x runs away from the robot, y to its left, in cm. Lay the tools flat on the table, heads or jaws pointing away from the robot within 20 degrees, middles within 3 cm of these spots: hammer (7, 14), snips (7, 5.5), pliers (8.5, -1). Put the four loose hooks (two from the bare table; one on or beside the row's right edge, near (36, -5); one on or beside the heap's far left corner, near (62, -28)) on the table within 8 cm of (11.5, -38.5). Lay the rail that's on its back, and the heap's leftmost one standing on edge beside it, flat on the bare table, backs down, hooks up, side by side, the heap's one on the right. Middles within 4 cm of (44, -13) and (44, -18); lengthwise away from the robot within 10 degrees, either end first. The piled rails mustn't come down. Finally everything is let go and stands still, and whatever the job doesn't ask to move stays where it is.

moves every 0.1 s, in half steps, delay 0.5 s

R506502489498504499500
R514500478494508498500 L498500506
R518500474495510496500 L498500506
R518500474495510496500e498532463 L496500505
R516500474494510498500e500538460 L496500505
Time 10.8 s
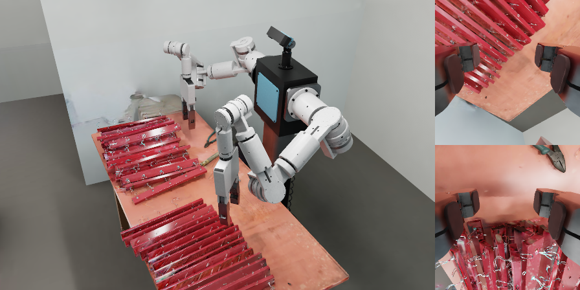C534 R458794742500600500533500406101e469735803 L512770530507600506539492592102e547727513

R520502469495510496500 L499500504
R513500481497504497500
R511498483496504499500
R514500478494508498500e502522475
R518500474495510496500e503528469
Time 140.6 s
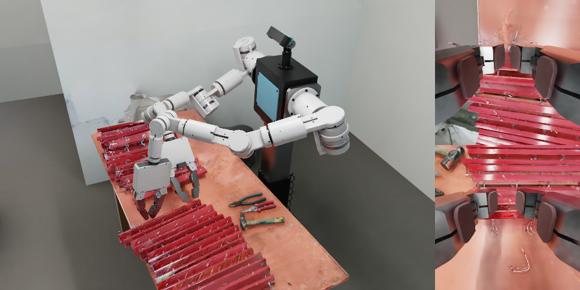C534 R468800583533571438412498452040e474736719 L422807563483598489585520549027e521707561

hold
L500500500500500500507
hold
hold
L500498500500500500505
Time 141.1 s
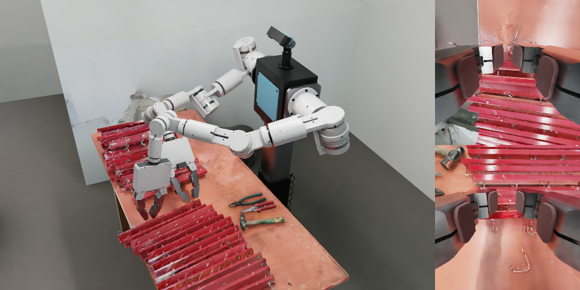C534 R468800583533571438412498452040e474736719 L422807563483598489585520549024e521707561

hold
hold
hold
hold
hold
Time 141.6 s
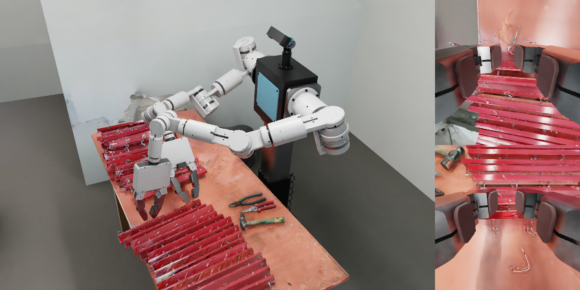C534 R468800583533571438412498452040e474736719 L422807563483598489585520549027e521707561

hold
hold
L500502500500500500505
hold
hold
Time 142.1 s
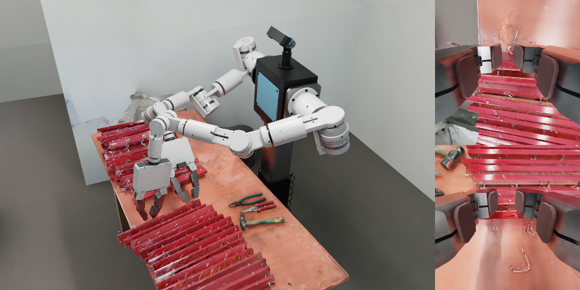C534 R468800583533571438412498452040e474736719 L422807563483598489585520549031e521707561

L500500500500500500506
hold
hold
L500500500500500500507
hold
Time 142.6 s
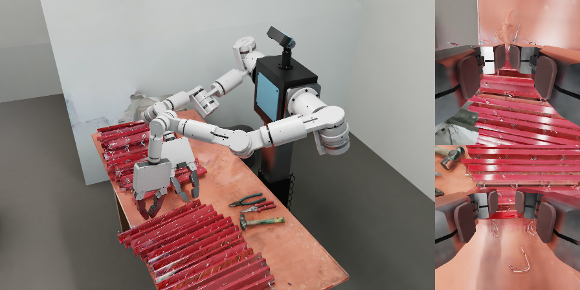C534 R468800583533571438412498452040e474736719 L422807563483598489585520549026e521707561

hold
L500500500500500500507
hold
hold
L500498500500500500505
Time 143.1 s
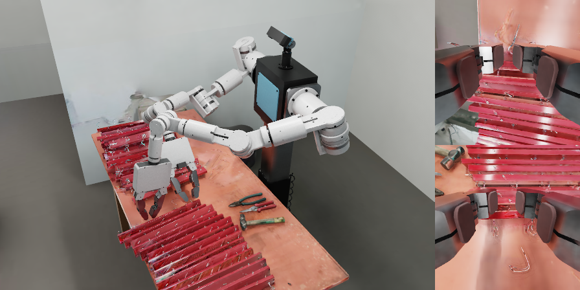C534 R468800583533571438412498452041e474736719 L422807563483598489585520549024e521707561

hold
hold
hold
hold
hold
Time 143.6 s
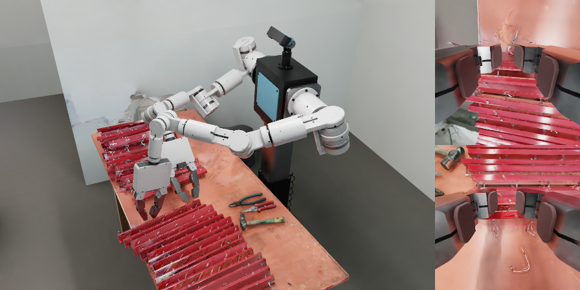C534 R468800583533571438412498452040e474736719 L422807563483598489585520549027e521707561

hold
hold
L500500500500500500505
hold
hold
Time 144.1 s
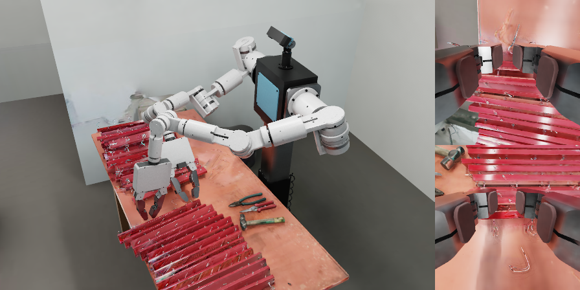C534 R468800583533571438412498452040e474736719 L422807563483598489585520549029e521707561

L500500500500500500505
hold
hold
L500502500500500500506
hold
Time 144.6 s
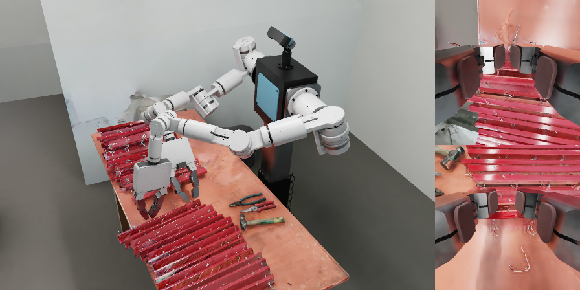C534 R468800583533571438412498452040e474736719 L422807563483598489585520549026e521707561

hold
L500500500500500500507
hold
hold
L500500500500500500507
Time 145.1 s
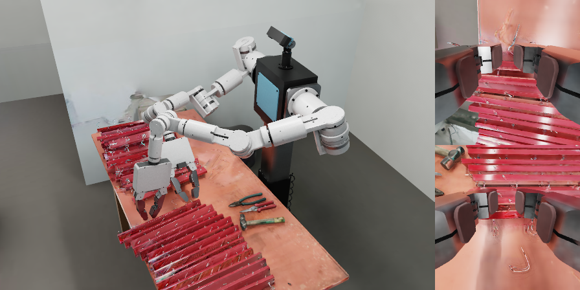C534 R468800583533571438412498452040e474736719 L422807563483598489585520549026e521707561

hold
hold
L500500500500500500506
hold
hold
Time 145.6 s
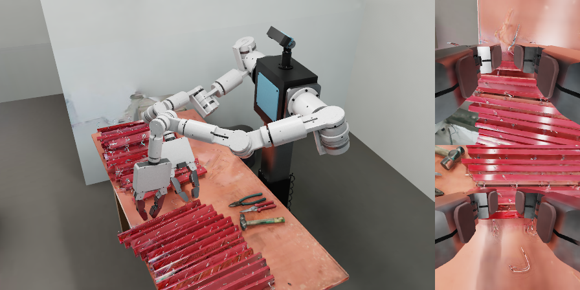C534 R468800583533571438412498452041e474736719 L422807563483598489585520549028e521707561

L500500500500500500505
hold
hold
hold
hold
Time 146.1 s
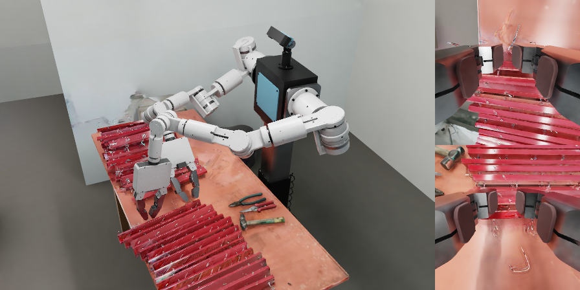C534 R468800583533571438412498452040e474737719 L422807563483598489585520549028e521707561

hold
hold
hold
L500500500500500500505
hold
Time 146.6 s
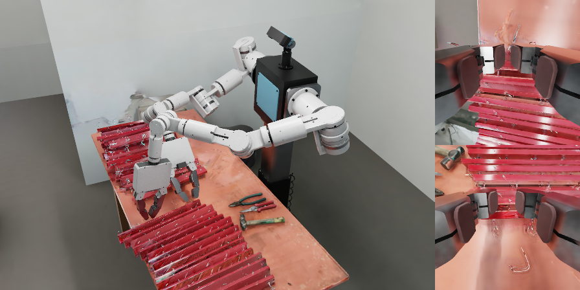C534 R468800583533571438412498452040e474737719 L422807563483598489585520549026e521707561

hold
L500500500500500500506
hold
hold
L500500500500500500507
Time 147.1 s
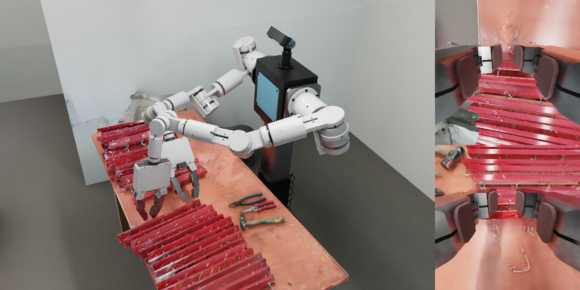C534 R468800583533571438412498452040e474737719 L422807563483598489585520549025e521707561

hold
hold
L500500500500500500507
hold
hold
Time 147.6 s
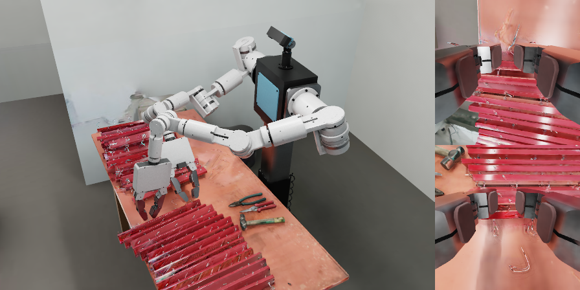C534 R468800583533571438412498452040e474737719 L422807563483598489585520549030e521707561

L498500499500500500507
hold
hold
hold
hold
